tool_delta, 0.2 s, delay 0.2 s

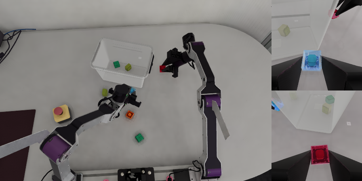R 134 847 516, -64 77 6, 8 0 100, 33. L -38 849 382, 36 63 69, 89 0 -46, 32. Camera 923, -2 91 41, 100 2 0

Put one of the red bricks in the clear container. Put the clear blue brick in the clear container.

R501499500500501500474 L499499496500499500475
